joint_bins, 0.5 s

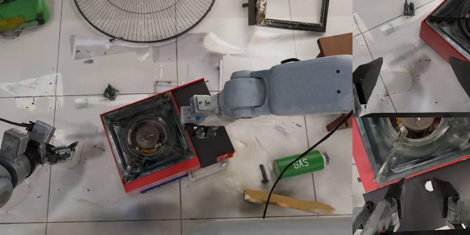R joints 21 67 -99 93 59 -26 -13, 384 14 173, 2 34 -94, 100 7 5, 34. L joints 95 3 -8 -113 -73 4 -7, 353 355 226, 53 -24 -82, -42 -91 -1, 81. Camera 105 62 1183, 30 -1 -96, -2 -100 0

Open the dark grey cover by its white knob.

140 161 110 103 118 125 97 85 128 128 128 128 128 128 128 201
